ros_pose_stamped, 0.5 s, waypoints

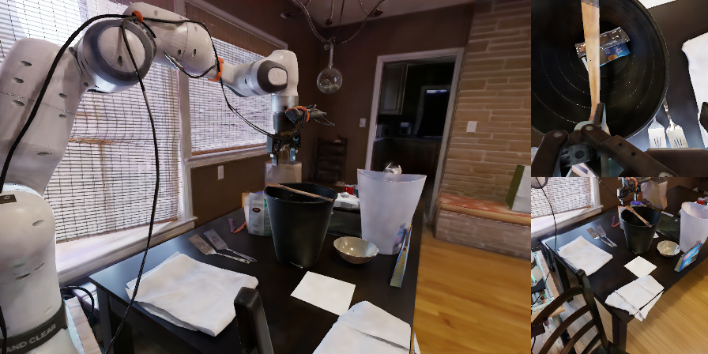R 681 -34 391, 7 0 -100, -100 0 -7, 88. Camera 13 -596 538, 70 68 -22, 70 -71 2
pose: {position: {x: 0.6810, y: -0.0337, z: 0.3909}, orientation: {x: -0.706, y: 0.707, z: -0.024, w: 0.023}}
gripper: {position: 0.0879}

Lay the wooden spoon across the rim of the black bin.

finished: true
